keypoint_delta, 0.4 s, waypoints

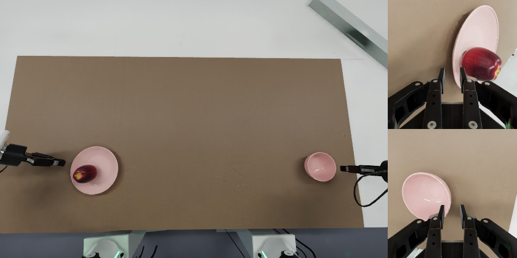R 620 664 -53, -25 97 0, 97 25 -7, 31. L -531 703 -30, 70 68 -22, 66 -73 -17, 26. Camera 759, 2 99 16, 100 -2 0

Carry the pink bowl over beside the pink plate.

R501504500494497504503500504 L500502500500499504507494503
